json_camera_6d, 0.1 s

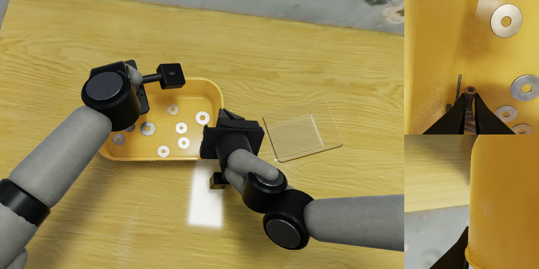R 39 -38 631, -13 -63 77, -98 -3 -19, 3. L -140 -61 677, -1 21 98, 28 94 -20, 10. Camera 656, 6 -28 -96
{"right": {"position": [0.039, -0.038, 0.631], "rotation": [-0.145, 0.778, 0.611, -0.981, -0.032, -0.193], "gripper": 0.003}, "left": {"position": [-0.140, -0.061, 0.677], "rotation": [0.959, -0.275, 0.067, 0.283, 0.937, -0.204], "gripper": 0.010}}

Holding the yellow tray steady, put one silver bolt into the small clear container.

{"right": {"position": [0.040, -0.037, 0.632], "rotation": [-0.143, 0.782, 0.607, -0.982, -0.034, -0.187], "gripper": 0.000}, "left": {"position": [-0.140, -0.062, 0.671], "rotation": [0.959, -0.274, 0.067, 0.282, 0.937, -0.204], "gripper": 0.000}}
